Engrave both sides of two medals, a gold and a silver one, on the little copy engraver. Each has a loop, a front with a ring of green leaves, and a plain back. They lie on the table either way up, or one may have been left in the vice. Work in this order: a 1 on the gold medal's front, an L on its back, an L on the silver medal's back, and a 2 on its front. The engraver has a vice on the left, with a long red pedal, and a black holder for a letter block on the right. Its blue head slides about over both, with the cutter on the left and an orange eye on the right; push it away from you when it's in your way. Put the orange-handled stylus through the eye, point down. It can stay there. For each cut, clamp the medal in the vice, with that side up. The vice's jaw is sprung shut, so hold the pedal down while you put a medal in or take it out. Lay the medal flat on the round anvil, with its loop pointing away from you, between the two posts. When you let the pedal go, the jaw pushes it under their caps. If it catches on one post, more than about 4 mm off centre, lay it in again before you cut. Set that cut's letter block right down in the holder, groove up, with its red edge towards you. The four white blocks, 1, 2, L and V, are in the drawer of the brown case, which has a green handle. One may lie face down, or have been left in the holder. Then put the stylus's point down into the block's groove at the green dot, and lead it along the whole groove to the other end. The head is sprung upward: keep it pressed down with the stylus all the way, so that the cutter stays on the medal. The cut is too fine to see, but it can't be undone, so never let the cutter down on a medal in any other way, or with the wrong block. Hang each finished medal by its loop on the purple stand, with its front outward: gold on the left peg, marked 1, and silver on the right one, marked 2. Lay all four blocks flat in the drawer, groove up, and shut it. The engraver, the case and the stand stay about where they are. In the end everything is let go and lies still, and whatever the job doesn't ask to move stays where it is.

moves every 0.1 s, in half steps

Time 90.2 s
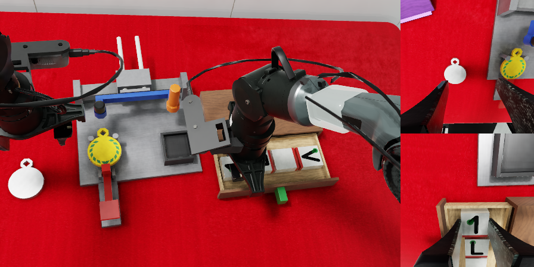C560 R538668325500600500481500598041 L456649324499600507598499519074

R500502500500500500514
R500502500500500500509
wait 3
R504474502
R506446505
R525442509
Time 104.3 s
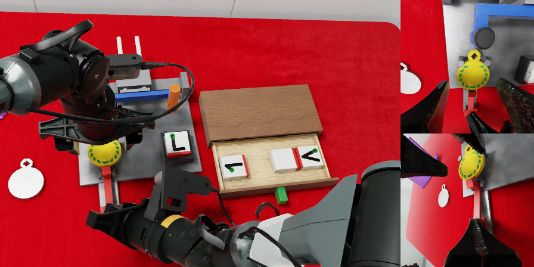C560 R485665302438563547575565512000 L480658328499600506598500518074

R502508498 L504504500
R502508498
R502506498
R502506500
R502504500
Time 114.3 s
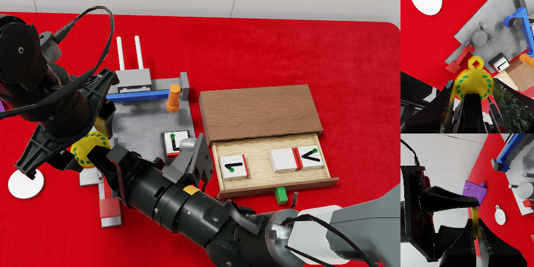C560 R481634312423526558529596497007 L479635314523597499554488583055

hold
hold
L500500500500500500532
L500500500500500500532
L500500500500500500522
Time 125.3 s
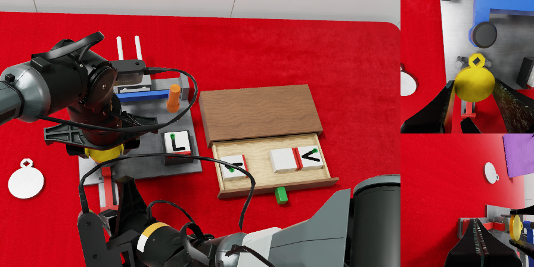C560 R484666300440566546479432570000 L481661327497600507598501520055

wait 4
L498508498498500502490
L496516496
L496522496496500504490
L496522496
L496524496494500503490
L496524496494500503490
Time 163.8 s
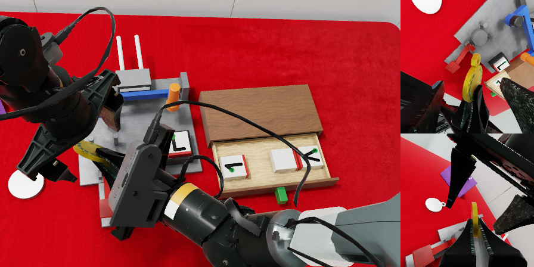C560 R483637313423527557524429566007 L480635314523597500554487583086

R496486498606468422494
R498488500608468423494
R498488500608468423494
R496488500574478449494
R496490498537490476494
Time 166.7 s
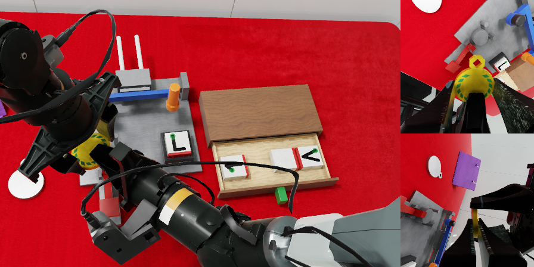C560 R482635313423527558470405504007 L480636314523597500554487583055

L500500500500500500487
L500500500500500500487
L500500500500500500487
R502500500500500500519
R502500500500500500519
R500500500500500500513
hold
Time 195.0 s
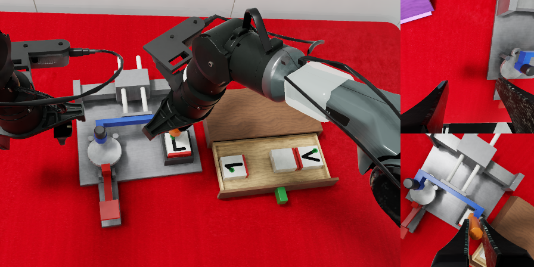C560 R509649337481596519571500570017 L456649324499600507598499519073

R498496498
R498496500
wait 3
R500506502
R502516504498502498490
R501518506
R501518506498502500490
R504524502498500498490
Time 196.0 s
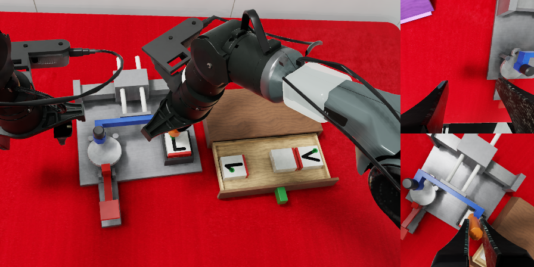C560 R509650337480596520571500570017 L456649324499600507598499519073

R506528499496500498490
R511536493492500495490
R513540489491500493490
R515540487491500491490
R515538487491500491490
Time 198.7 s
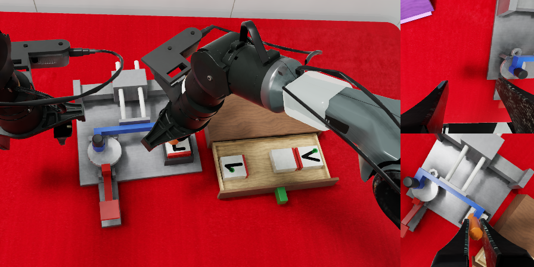C560 R509652334480596519570500571017 L456649324499600507598499519073

R521540476487500489490
R521540476487500489490
R521540476487500489490
R521540476487500489490
R521540476487500489490
R523540474487500489490
R523540470487498489490
R526540466487498489490
R526540464487498489490
R526540464489498489490
R526540464489498489490
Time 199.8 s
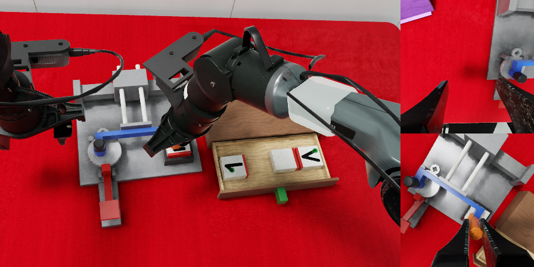C560 R510652332480596519569500572017 L456649324499600507598499519073

R526540464487498489490
R525540468487498489490
R523540472487498489490
R523540474487500489490
R523540476487498489490
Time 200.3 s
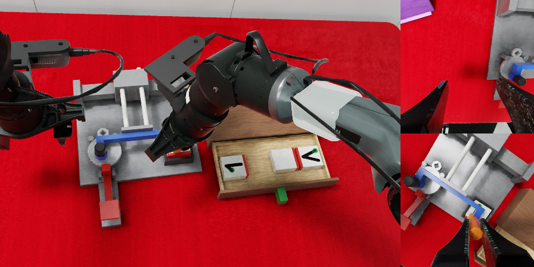C560 R510652331480596519569500572017 L456649324499600507598499519073

R523540476487498489490
R523540476487498489490
R523540476487500489490
R521540476487500489490
R521540476487500489490
R528538481487502489490
R534540483487504489490
R536540486487504489490
R538540486487504489490
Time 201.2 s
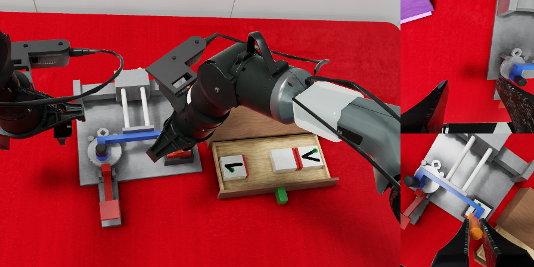C560 R511652330480596519569500572017 L456649324499600507598499519073

R542540486487506489490
R542540484487506489490
R540538484487506489490
R536538484487504489490
R530538483487504489490
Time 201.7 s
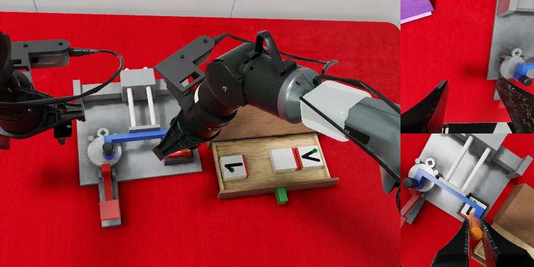C560 R513652331480596519571500571017 L456649324499600507598499519073

R528540481487502489490
R526538481487502489490
R526538481487502489490
R528538481487502489490
R526538481487502489490
R526540481487502489490
R528538483487502489490
R530538483487502489490
R530540483487504489490
R530540483487504489490
R528538483487502489490
R528538483487502489490
R528538481487502489490
R528538481487502489490
R528540481487502489490
R528540483487502489490
R524530484489502491490
R521520488489502491490
R515512491493502493490
R511502495494502495490
R506492501496502498490
R500484504500500500490
R499476506
R497470506
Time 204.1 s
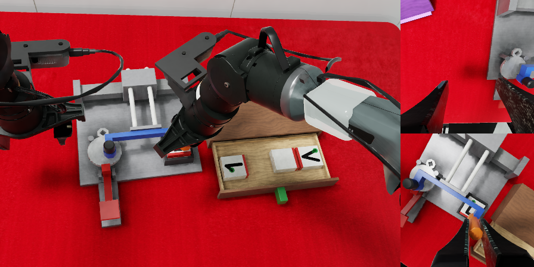C560 R514650331480596519571500570017 L456649324499600507598499519074

R500476504
R502484502
R504492500
R504494500
R498492520498502498490
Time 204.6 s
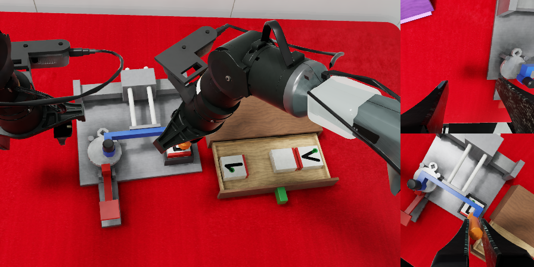C560 R513647332480596519571500570017 L456649324499600507598499519074

R492490539498506498490
R485492565498508498490
R484498581498510498490
R492504561498508498490
R496510556498506498490
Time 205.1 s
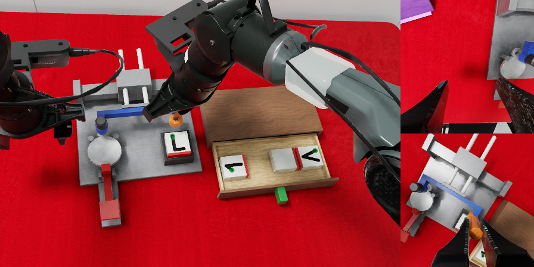C560 R509646343481596520573500568017 L456649324499600507598499519074

R496514556496506498490
R495522550496506498490
R496528536498504500490
R500524520
R503516512
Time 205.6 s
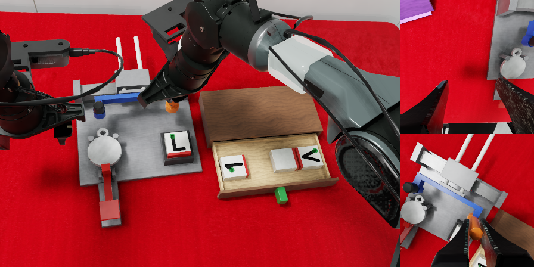C560 R508649349482596520575501566017 L456649324499600507598499519074

R503506510
R503504510
R503504510
R503504510
R503504508500502500519
R501504506500502498519
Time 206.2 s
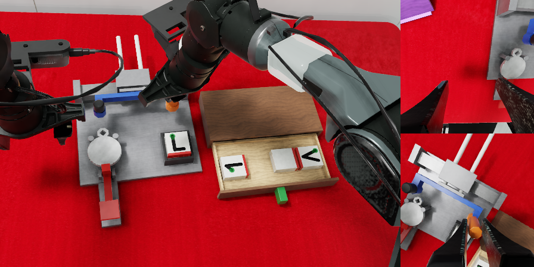C560 R508649350481596520575501566028 L456649324499600507598499519074

R502502504500500498513
hold
hold
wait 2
R507478491
R512456485
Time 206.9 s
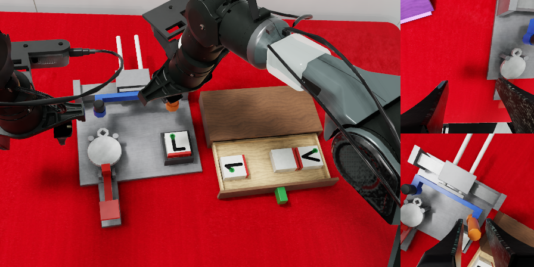C560 R508649350482596520575501566035 L456649324499600507598499519074

R511444471496506498500
R506436462494510497500
R509466451488520495500
R510498441483528490500
R512530439479534488517
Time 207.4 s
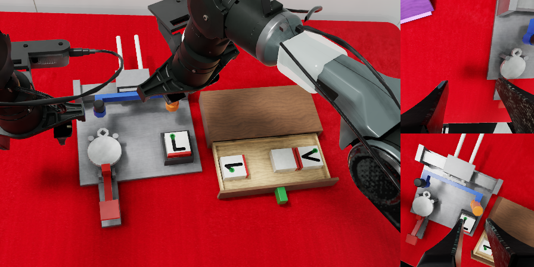C560 R510642344487598516583502556040 L456649324499600507598499519074

R514550439477536486517
R514554445477538488508
R511552451479536488500
R510540461485526490500
R507536469487522493500
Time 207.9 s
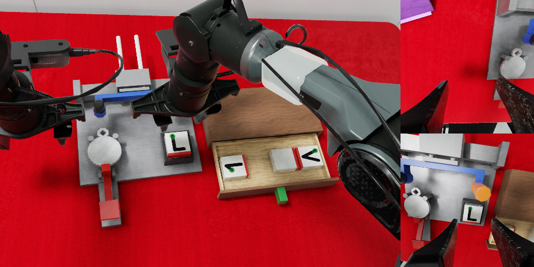C560 R511650336495600506594502534052 L456649324499600507598499519074

R506536477489518493500
R504536478488518495500
R504532478490516495500
R502524480492510497500
R499520486494508497500
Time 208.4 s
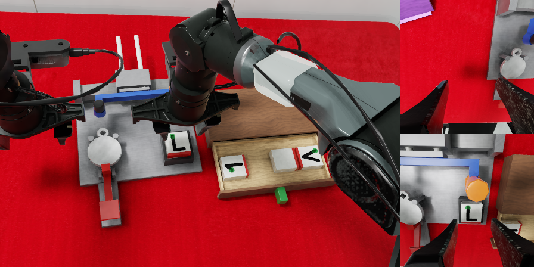C560 R512655334499600502597500523052 L456649324499600507598499519074

R495520489496506500500
R493522491496506500500
R493524493
R493520493
R495512493
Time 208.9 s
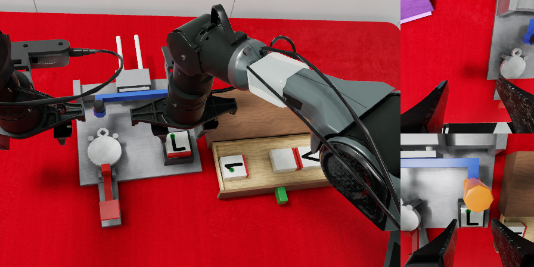C560 R512658334500600501598500521052 L456649324499600507598499519074

R495506491
R495504491
R495504491
R495504491
R497504492
R499504494
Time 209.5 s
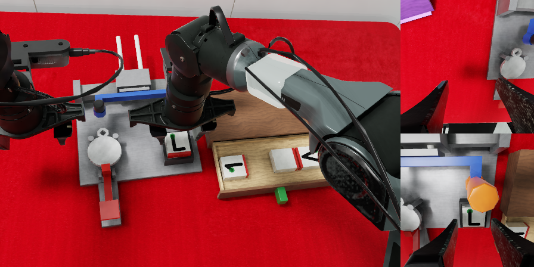C560 R511659334499600501598500521052 L456649324499600507598499519074

R500502496
hold
hold
R500508498
R500514498
R500524500
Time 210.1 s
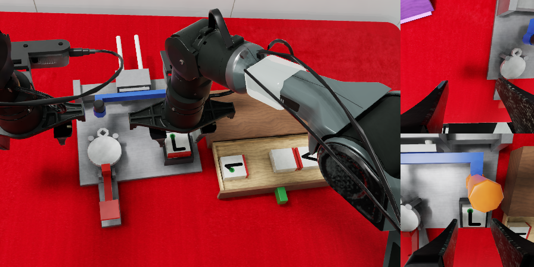C560 R511660333499600501598500521052 L456649324499600507598499519074

R500528502
R500526502
R500522502
R500514502
R500506502
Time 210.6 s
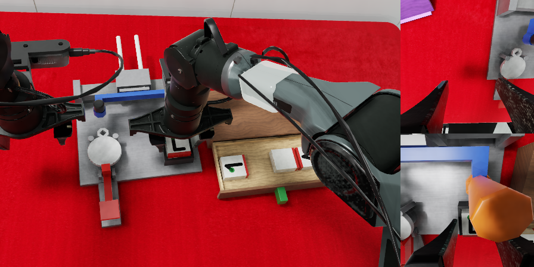C560 R511665333500600500598500521052 L456649324499600507598499519074

hold
hold
R502500500500500500473
R502500500502500500473
R502500500502500500486
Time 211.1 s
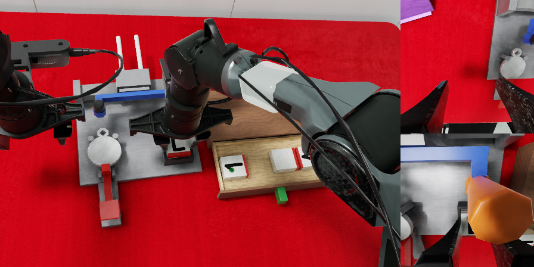C560 R511665333499600501598500520039 L456649324499600507598499519074

R500500500500500500486
R500500500500500500486
R500478502
R498454502502500502490
R504438502502494502490
R508424505502488500490
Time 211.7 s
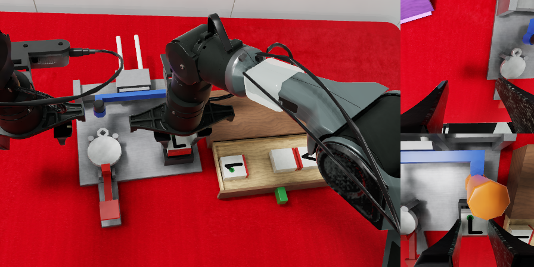C560 R511660333499600501598501521039 L456649324499600507598499519074

R522436502500474498490
R534450497500464496490
R544462498500456496490
R550470499500454496490
R552478501502452496490
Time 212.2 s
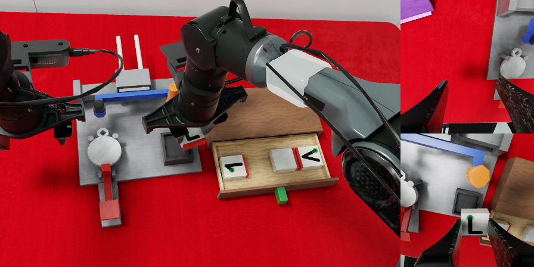C560 R517653332499600501589501546039 L456649324499600507598499519074

R552480503504450496490
R552484503504450496490
R552484503504450498490
R550486503504450498490
R550488503504452498490
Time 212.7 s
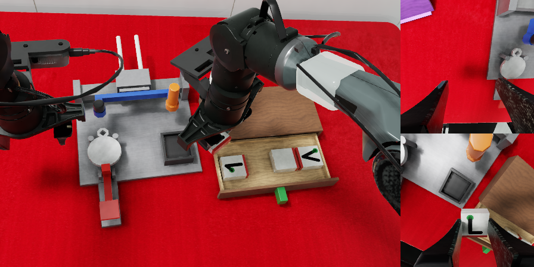C560 R526651331499600500569501573039 L456649324499600507598499519074

R548490501504452498490
R548492501504452498490
R548494503504450498490
R548494503504450498490
R550496503504450498490
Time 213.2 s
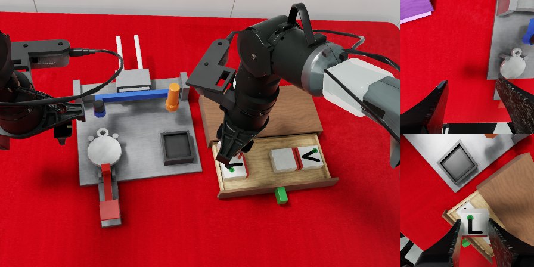C560 R535652329499600499541501591039 L456649324499600507598499519074

R550496501504452498490
R548500501504452498490
R548502501504452498490
R546506503504450498490
R546508503504450496490
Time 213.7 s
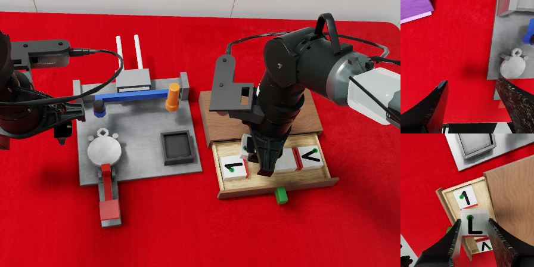C560 R544654328499600499509501600039 L456649324499600507598499519074

R536514502502456496490
R528518503500462498490
R522518502500470498490
R518516504500476498490
R512516503500484498490
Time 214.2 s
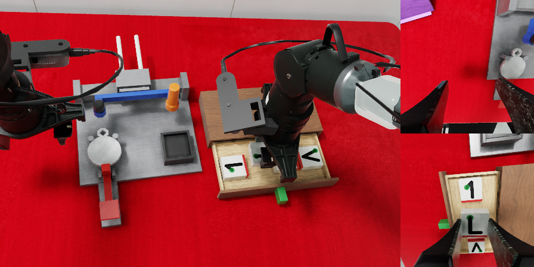C560 R548657328499600499487501599039 L456649324499600507598499519074

R508518503500490498490
R508518503500492498490
R508518503500492498490
R508516503500492498490
R508510503
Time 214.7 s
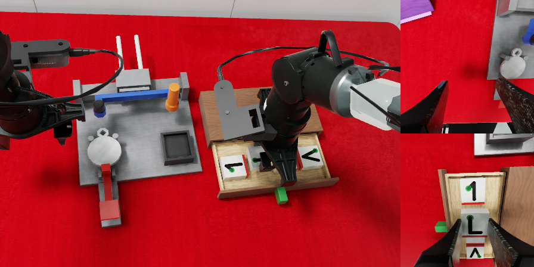C560 R548661327499600500483500599039 L456649324499600507598499519074

R508506503
R508502503
R508502503
R508502503
R508502503
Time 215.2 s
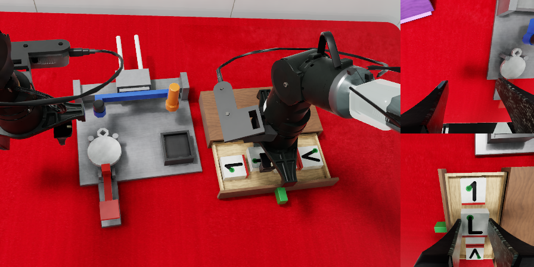C560 R548661327499600500482500598039 L456649324499600507598499519074

R506502503
R506500501
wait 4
R498504500
R498508500
R498512500
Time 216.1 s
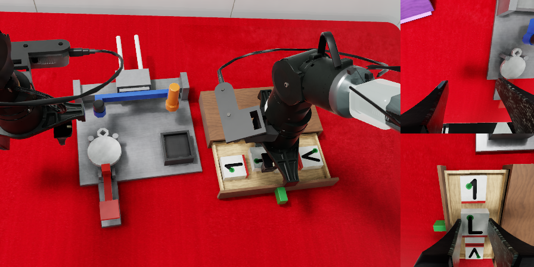C560 R549662328500600499481501598039 L456649324499600507598499519074

R498516502
R498512502
R498506502
hold
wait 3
R498510500
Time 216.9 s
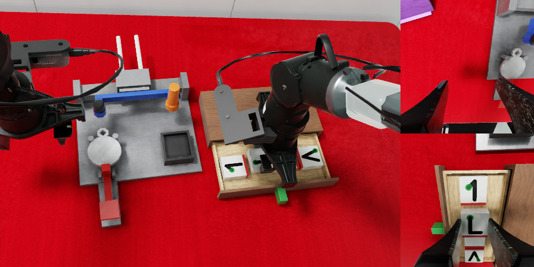C560 R549663328500600499481501598039 L456649324499600507598499519074

R498520500
R498526500
R498528500
R498518500
R498510500
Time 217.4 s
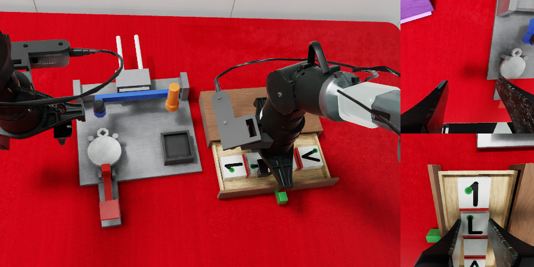C560 R549668328500600499481501598039 L456649324499600507598499519074

hold
hold
R498500498500500500514
R498500498500500500514
R498500498500500500510
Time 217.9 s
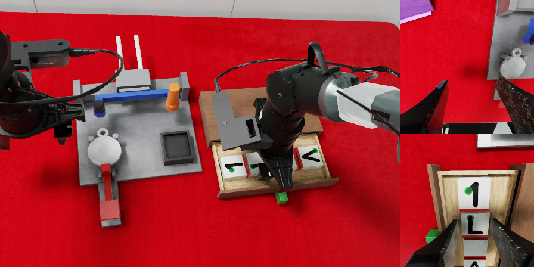C560 R549668328500600499481501598052 L456649324499600507598499519074

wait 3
R504474504
R507448507502500500500
R527440513
R541446514
R549460515502502500500
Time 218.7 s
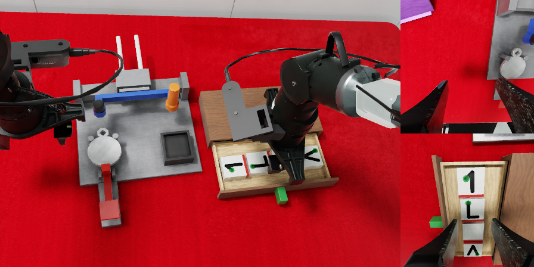C560 R553661329500600501482499598052 L456649324499600507598499519074

R543468512
R531484509
R523496508
R518502506
R514506505
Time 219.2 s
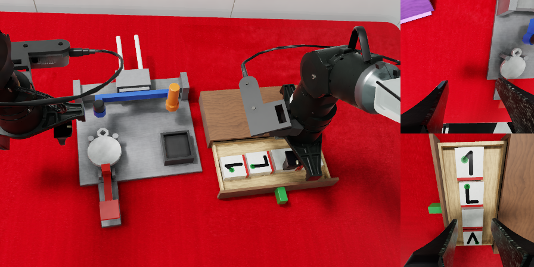C560 R558660330500600501483499598052 L456649324499600507598499519074

R514510503
R514514503
R514516501498500500500
R510512501
R508506501
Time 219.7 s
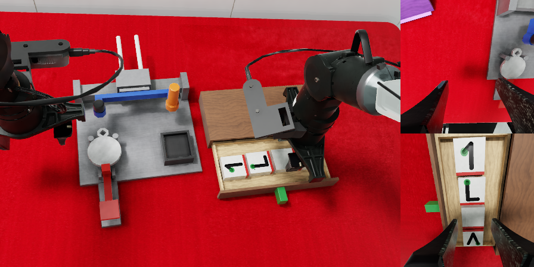C560 R560662331500600500483500598052 L456649324499600507598499519074

R506502501
R504502500
hold
hold
hold
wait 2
